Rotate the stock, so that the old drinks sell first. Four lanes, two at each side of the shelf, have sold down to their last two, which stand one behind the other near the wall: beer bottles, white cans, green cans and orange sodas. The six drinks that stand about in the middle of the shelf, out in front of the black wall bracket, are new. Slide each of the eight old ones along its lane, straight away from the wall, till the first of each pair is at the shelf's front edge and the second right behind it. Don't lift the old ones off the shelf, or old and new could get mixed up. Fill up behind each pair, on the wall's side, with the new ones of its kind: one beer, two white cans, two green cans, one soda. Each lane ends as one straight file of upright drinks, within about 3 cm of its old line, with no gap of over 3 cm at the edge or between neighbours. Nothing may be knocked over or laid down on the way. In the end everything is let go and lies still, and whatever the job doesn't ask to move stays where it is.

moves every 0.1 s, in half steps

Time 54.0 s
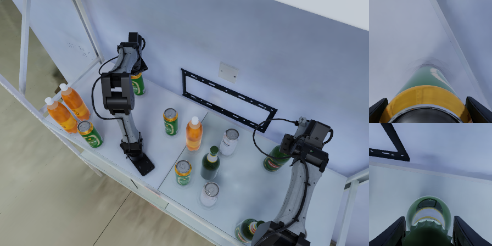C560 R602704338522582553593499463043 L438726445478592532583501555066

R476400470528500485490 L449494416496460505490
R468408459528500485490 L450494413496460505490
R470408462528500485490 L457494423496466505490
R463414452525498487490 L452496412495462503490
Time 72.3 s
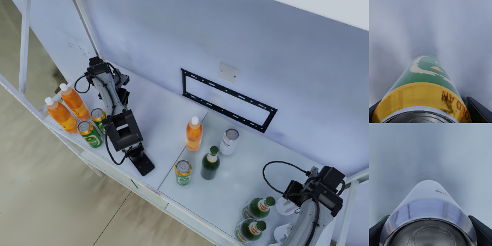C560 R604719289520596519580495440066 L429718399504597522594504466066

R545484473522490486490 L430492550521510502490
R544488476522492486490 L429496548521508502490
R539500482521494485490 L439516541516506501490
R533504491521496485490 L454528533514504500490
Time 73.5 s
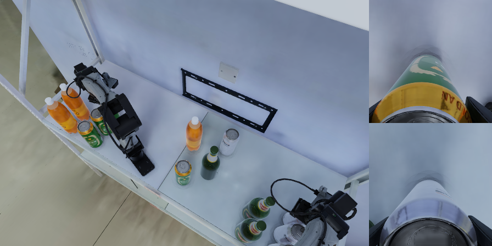C560 R610728278522595520578495437066 L415727401503597523594505467066

R500512514510496500490 L507528507503498490490
R498516514508496501490 L508530504500498490490
R495520511508496504490 L508532501500498490490
R491524509505496507490 L509534499497498490490
R489528505503496508490 L510536497496498488490
R489528505503496508490 L510536497496498488490
R489528505503496508490 L510536497496498488490
R489528505503496508490 L510536497496498488490
R489528505503496508490 L510536497496498488490
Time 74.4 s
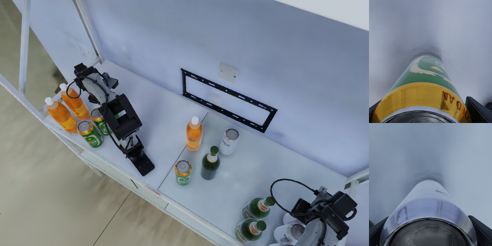C560 R610728277523595521578495437066 L415727401503597523594505467066

R489528505503496508490 L510536497496498488490
R489528505503496508490 L510536497496498488490
R489528505503496508490 L510536497496498488490
R490528507501496509490 L510536497496498488490
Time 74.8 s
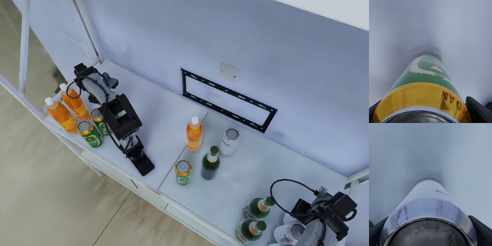C560 R610728277523595521578495437066 L415727401503597523594505467066

R490528507501496509490 L510536497496498488490
R490528507501496509490 L510536497496498488490
R491516511508494511526 L512524499497500482527
R493504515514492512526 L514512500498500477527
R495500513513494511523 L513508498499500478524
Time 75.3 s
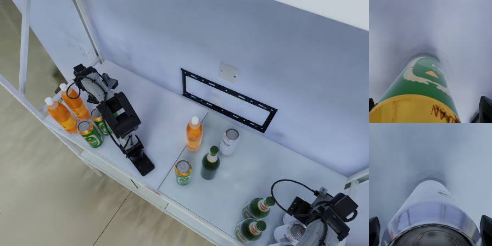C560 R610729277520595523578499437091 L415729401506598521594501467091

R497488512511494505500 L513494498503502483500
R495482511510496503500 L517476500505506487500
R495478511508496504500 L523468501506508484500
R497464517508498504500 L537450508509516481500
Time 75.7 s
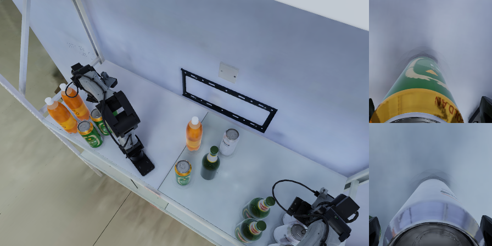C560 R610728278518595524578501438091 L416726402509597523594499465092

R498452521508500504500 L550436511510522480500
R498462521505500504500 L546450509509518481500
R494460529505504504500 L566454507512522482500
R490454537504506502500 L586458503514524482500
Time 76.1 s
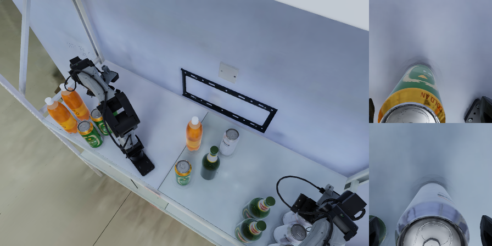C560 R611722279520595525577501437091 L419718404513596526591499458092

R488450548504508499500 L604464494514524482500
R487452551505508497500 L607472485514522482500
R485464545506510498500 L604488477509516481500
R476474549504508499500 L603506468500514480500
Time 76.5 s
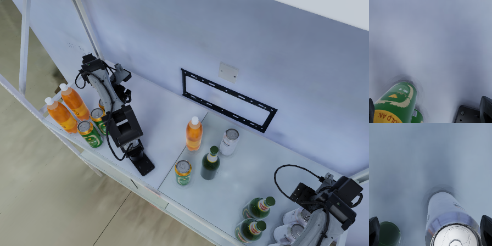C560 R609715287523594526576500435091 L435713402521593531582501443092

R470476554506508498500 L602510464498514480500
R466478559506508498500 L595508464499512481500
R464478563508508497500 L593508458498512484500
R463480566508508497500 L589510453497514485500
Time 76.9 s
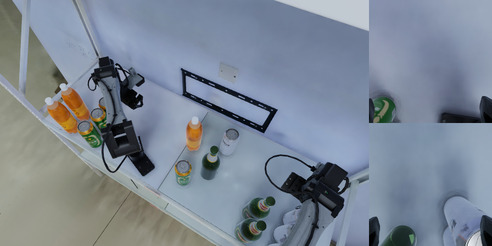C560 R603712296525593527576499435091 L449714397527592529575499433092

R466484559508506497500 L579512456495512486500
R462484564509506499500 L568514451493512490500
R458484569510506497500 L565516446493512493500
R467484560510506497500 L549514455492508496500
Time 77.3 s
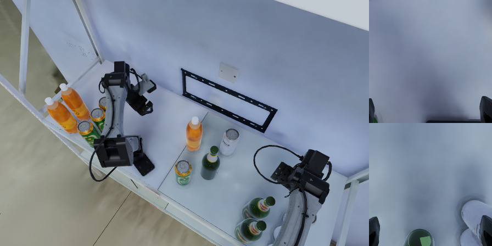C560 R596711305525593528576499435091 L461714390532591526565499424092

R461484562509506496500 L542512453492506496500
R461484565509508496500 L544512451490508497500
R467484560509506496500 L535516456490504497500
R461488562509506499500 L535512453492506499500
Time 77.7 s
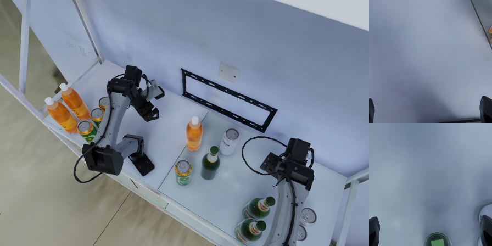C560 R589711313526592529576499435091 L468714384534591523557500418092

R458490562508506497500 L531512453492504499500
R462488554508506497500 L525512460492504499500
R453490558506504498505 L523512459492504499500
R453492558506506498505 L521512458493504500500
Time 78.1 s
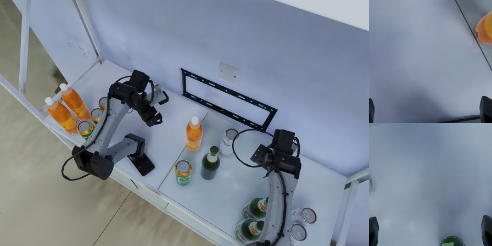C560 R582711321528591531576499435094 L473714378536591522551501414092

R463492551506506498500 L519512464491504501500
R454496553504504499500 L518510463493504500505
R452496554505506497500 L516510464493502500505
R459492549505506497500 L514510468493502500500
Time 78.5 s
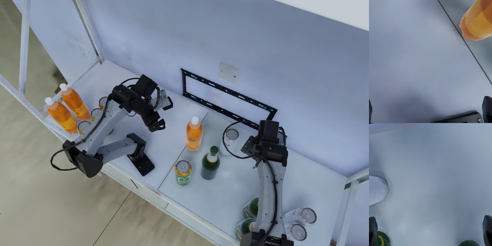C560 R574711330529590532576499435095 L477714371537591518542501409096

R450496550506504498500 L513508466493502500500
R451496552506506498500 L513508466494500502500
R461496545505506497500 L512506469
R452498549505504497500 L511504467496502501500
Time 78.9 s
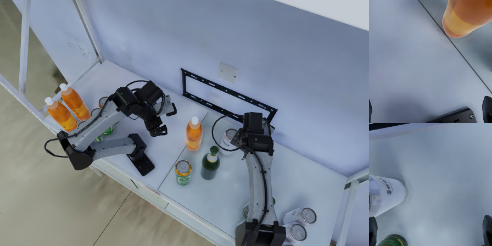C560 R566711338530590533576499435095 L480713366538591515535500406096

R446502548505504497500 L511500470496500501500
R454500543505504497500 L509500474
R447502546507502495500 L511494470497502500500
R444504545507502495500 L514490468499502498500
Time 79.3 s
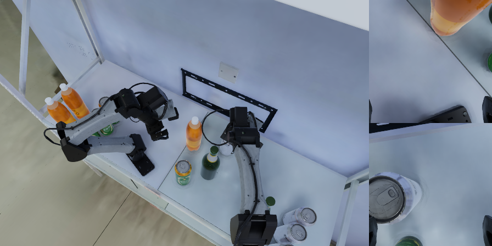C560 R559712344531589534577498436095 L481714361537592512531500405096

R456500539508502497500 L513490476
R456504534506500498500 L513492471497502500500
R459504529506500498500 L515494470496500501500
R464502528506500498500 L522494452496510501500
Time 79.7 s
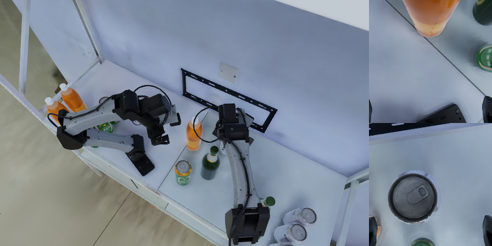C560 R551713349531588537578499437095 L484712354539592509520500402096

R465502523 L526492444496512501500
R482498513503502498500 L532490438497514500500
R498492501504504495500 L538486433496514498500
R503490498501504494500 L530490456497506495500
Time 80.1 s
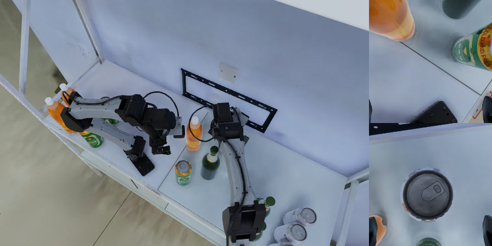C560 R548714351532587537578498437095 L488711342537593502504500400096

R502492499 L533490454497506495500
R500492500 L535490443497512495500
R498492504 L539488428495520496500
R496492505 L539492430496518498500
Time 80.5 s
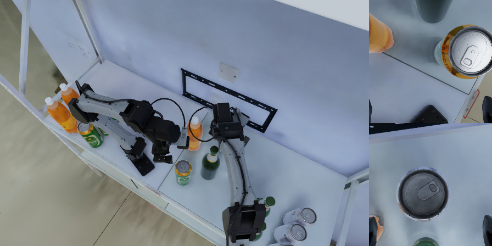C560 R549714350533587536578497437095 L491711333536593497491500400096

R496492505 L534494444496514498500
R496492505 L526494454495510496500
R496492505 L521494460495508496500
R496492505 L517494466495508496500
